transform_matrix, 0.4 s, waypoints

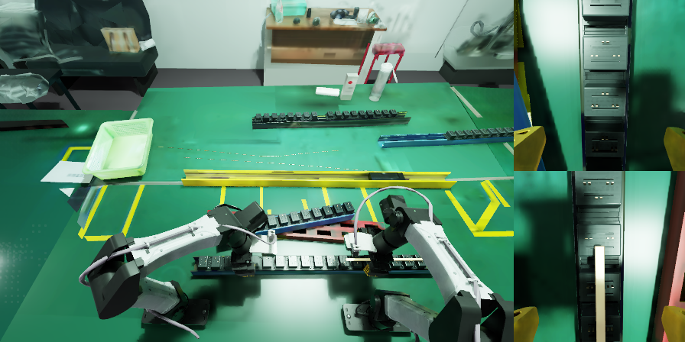R 158 -277 116, -1 26 -97, 100 2 0, 81. L 148 84 113, 0 -25 -97, -100 -4 1, 80. Camera -129 51 876, 64 2 -77, 3 -100 -1
right matrix: -0.023 1.000 -0.009 0.158 0.966 0.025 0.258 -0.277 0.258 -0.003 -0.966 0.116; gripper: 0.081
left matrix: 0.039 -0.999 0.003 0.148 -0.969 -0.038 -0.246 0.084 0.246 0.007 -0.969 0.113; gripper: 0.080

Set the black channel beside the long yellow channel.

right matrix: -0.026 1.000 -0.010 0.157 0.966 0.028 0.256 -0.277 0.256 -0.003 -0.967 0.038; gripper: 0.080
left matrix: 0.034 -0.999 0.004 0.148 -0.968 -0.034 -0.247 0.084 0.247 0.004 -0.969 0.036
